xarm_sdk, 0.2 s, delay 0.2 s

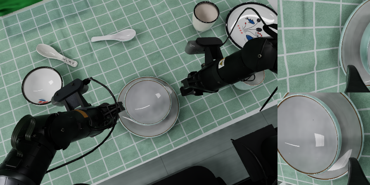R 225 -141 88, 13 43 -89, -7 -89 -44, 23. L 232 74 101, 13 -43 -89, 1 -90 43, 24. Camera 94 54 681, 28 -11 -95, -38 -92 0
right.set_servo_cartesian([225.3, -140.9, 87.8, -153.7, -5.1, -6.9])
right.set_gripper_position(197)
left.set_servo_cartesian([232.0, 73.9, 100.7, 154.2, -6.4, 3.6])
left.set_gripper_position(203)

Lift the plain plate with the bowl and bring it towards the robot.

right.set_servo_cartesian([227.8, -143.8, 91.8, -153.9, -6.0, -7.4])
right.set_gripper_position(203)
left.set_servo_cartesian([229.9, 79.7, 101.2, 154.7, -6.2, 3.7])
left.set_gripper_position(207)
